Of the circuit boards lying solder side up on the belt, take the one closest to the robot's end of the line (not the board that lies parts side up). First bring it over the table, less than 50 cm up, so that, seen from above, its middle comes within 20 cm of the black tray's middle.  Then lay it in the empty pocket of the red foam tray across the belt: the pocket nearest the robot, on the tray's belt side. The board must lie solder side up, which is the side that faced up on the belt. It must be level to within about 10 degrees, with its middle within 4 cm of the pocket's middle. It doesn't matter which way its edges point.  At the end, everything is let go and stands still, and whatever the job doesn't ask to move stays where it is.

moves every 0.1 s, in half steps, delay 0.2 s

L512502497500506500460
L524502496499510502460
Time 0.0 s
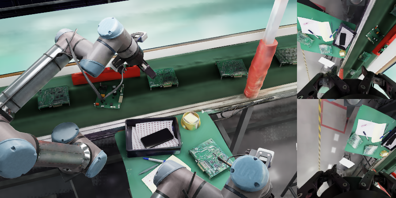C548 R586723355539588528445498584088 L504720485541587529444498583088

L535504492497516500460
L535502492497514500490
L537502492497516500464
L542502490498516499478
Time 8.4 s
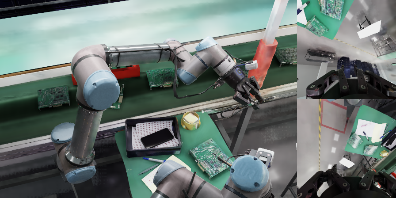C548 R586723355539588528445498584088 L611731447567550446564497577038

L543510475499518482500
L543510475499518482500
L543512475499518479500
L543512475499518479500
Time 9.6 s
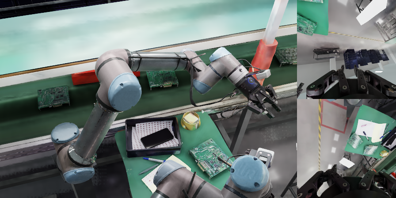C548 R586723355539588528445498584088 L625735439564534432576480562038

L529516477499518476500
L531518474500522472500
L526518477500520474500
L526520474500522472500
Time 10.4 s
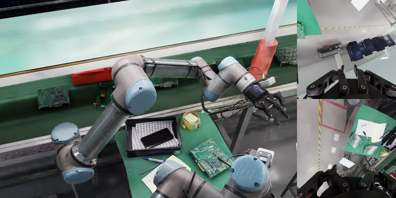C548 R586723355539588528445498584088 L632739433558520421579463549038

L507528475500524462500
L500532474500526459500
L494534475501528457500
L493530479500524464500
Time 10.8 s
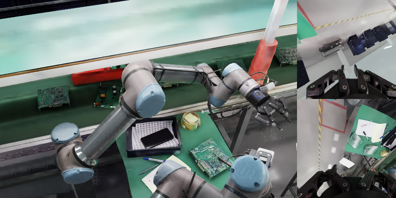C548 R586723355539588528445498584088 L634742430552511415577450540038

L487532482502526463500
L481534482500526462500
L478532485502524463500
L473534486502524463500
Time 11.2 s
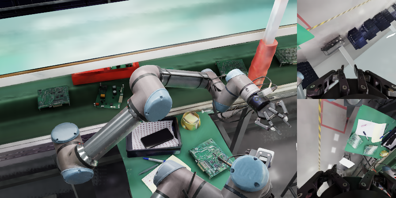C548 R586723355539588528445498584088 L633746428544503410572438532038

L469534488502524463500
L466534488502524463500
L472528490501520470500
L469528493501520473500
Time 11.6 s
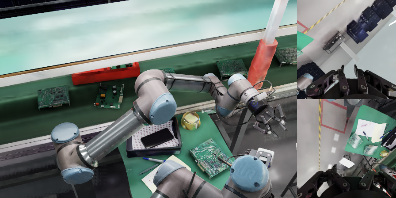C548 R586723355539588528445498584088 L629750426534498406564427525038

L468528495501520473500
L465530495501520473500
L465528495501518473500
L463528498501518473500
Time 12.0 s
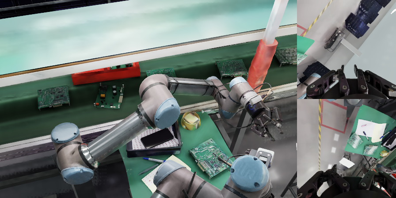C548 R586723355539588528445498584088 L626753425526494404557420520038

L460528499503518474500
L459528500503518474500
L458528502504520473500
L466524501502516478500
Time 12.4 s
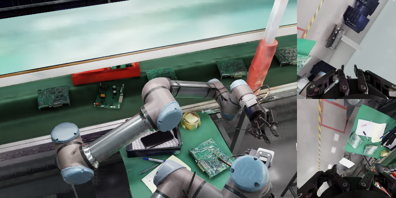C548 R586723355539588528445498584088 L621756425518493402549414515038

L465522502502516478500
L466522504503514480500
L466522504502514481500
L466520504502514481500
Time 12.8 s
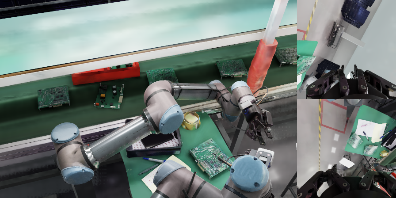C548 R586723355539588528445498584088 L617758425510492401541409511038

L468520505504514483500
L471518505502512484500
L476516504503510487500
L479514504502508488500
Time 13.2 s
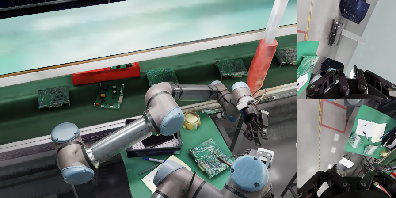C548 R586723355539588528445498584088 L613761425503493400535406508038

L479512504503508490500
L481510505502508491500
L481510505502508491500
L483510505502506491500
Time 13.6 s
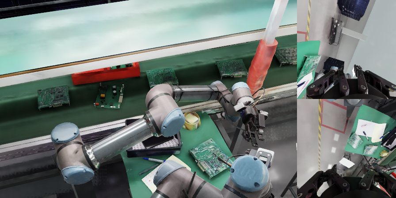C548 R586723355539588528445498584088 L610762426499494400530405505038

L485510503502506491500
L486508504501506493500
L488508503502506494500
L489508504502504494500
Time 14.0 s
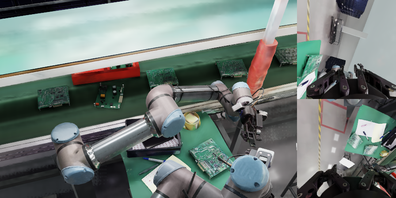C548 R586723355539588528445498584088 L608763426496495400527404504038

L490506502502504494500
L490506502
L490506502
L492506504501504496500
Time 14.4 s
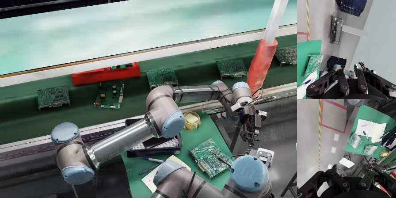C548 R586723355539588528445498584088 L607763426494496400525403503038

L492506504
L492506504
L493506502501504496500
L493506502
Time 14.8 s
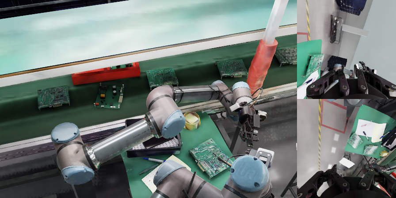C548 R586723355539588528445498584088 L606764426493496400523403502038

L493506502
L493506502501504496500
L492506501
L493504502
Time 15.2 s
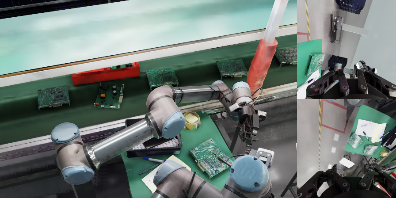C548 R586723355539588528445498584088 L605764427492497400522402501038

L496504502
L497502500
L499502502
hold
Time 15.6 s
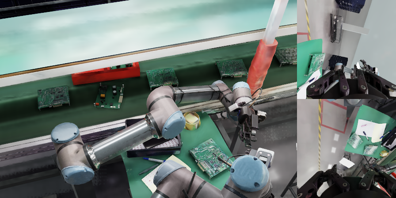C548 R586723355539588528445498584088 L604764427491497400521402501038

L497502513
L496502525501498498500
L494500536
L492500542
L493500538
L493500538500498497500
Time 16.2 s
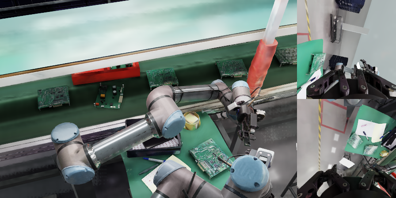C548 R586723355539588528445498584088 L603765430491498400520402501038

L493500541
L492500542
L491500547500498497500
L490500548
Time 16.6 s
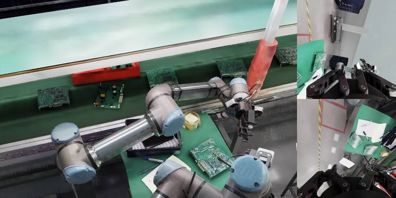C548 R586723355539588528445498584088 L602765435491498400519402501038

L490500548501498498500
L490500548
L489500545501498498500
L488500547501496498500
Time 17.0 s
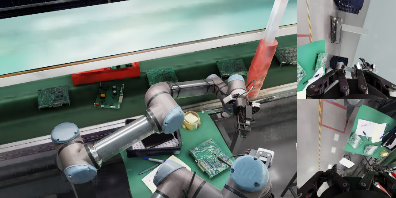C548 R586723355539588528445498584088 L601765440492498400518402501038

L488500547
L488498547
L487496546500498497500
L487494546501498496500
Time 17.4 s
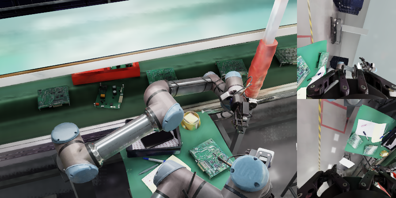C548 R586723355539588528445498584088 L600766446493498400518402501038

L485494547
L485496547
L487496546502498497500
L487496546
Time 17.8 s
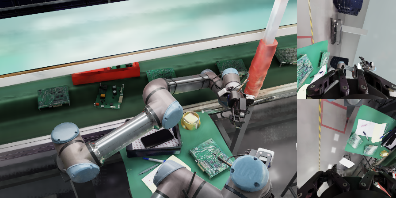C548 R586723355539588528445498584088 L598765452494499400516401500038

L487498546501496498500
L484500546
L484500546
L484498546501496498500
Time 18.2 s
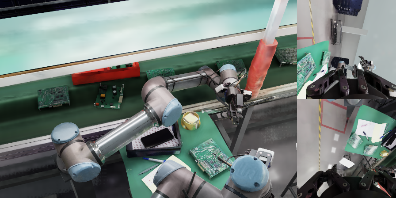C548 R586723355539588528445498584088 L596765457495499400515401500038

L484496546
L484496546
L484496546501498496500
L482496545
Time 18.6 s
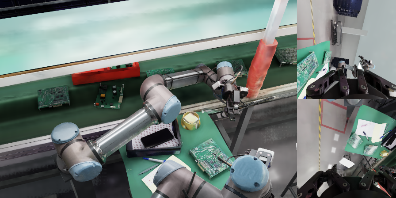C548 R586723355539588528445498584088 L594766463496500400515401500038

L482496545501498496500
L482498545
L482498545501496498500
L482498545
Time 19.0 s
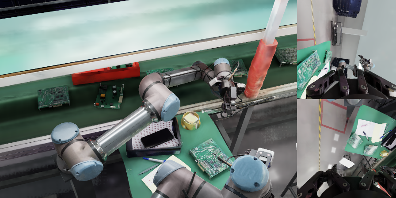C548 R586723355539588528445498584088 L592765468497500400513401500038

L481498546
L481498546501496498500
L482496545
L481496543
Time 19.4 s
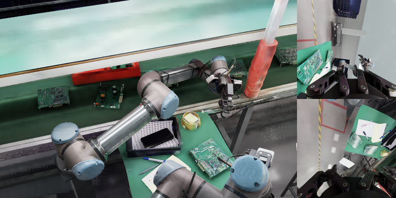C548 R586723355539588528445498584088 L590766474498500400513401499038

L481496543502496497500
L479496542
L478496544
L478494544
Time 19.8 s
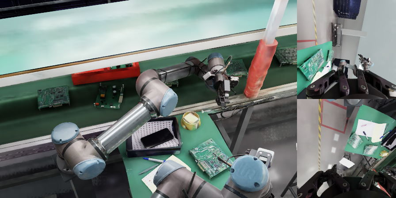C548 R586723355539588528445498584088 L588766479500501400512401499038

L478496544501498498500
L479496545
L481496543501496498500
L479498542
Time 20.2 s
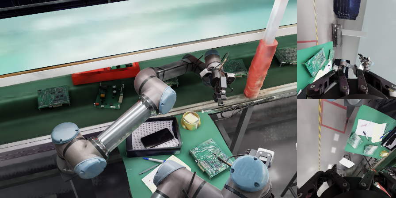C548 R586723355539588528445498584088 L585766485501502400511401498038

L479500542
L476500542501496498500
L476498542
L476498542
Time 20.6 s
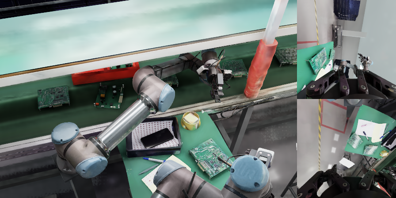C548 R586723355539588528445498584088 L583766490502502400510401498038

L476496542502496497500
L476496542
L476496542
L476496542
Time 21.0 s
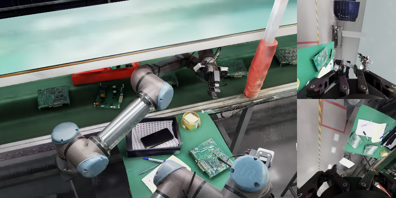C548 R586723355539588528445498584088 L580766495503502400510401498038

L475496541502496497500
L475496541
L475498541
L475498541
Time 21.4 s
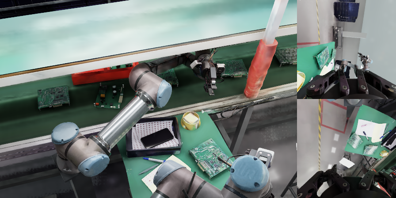C548 R586723355539588528445498584088 L577766500504503400509400497038

L475496541501496498500
L475496541
L475498541
L473498540501496498500
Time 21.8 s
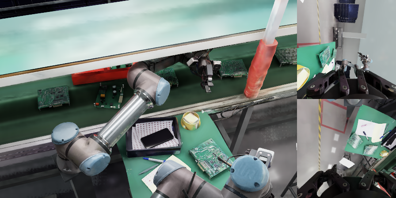C548 R586723355539588528445498584088 L574766505506504400508400497038

L472498539
L472498539
L472498539501496498500
L472496539
